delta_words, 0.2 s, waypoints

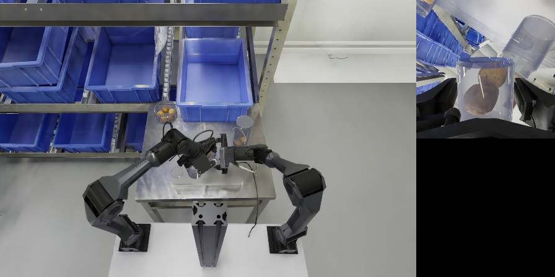R 3 872 492, -91 36 20, 4 54 -84, 64. L -11 806 445, 36 89 27, 82 -44 37, 72. Camera 1004, 0 84 55, 100 0 0

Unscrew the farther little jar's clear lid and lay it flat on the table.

R right 0 close 15 L right 3 down 9 away 11 tipaway 1 close 1
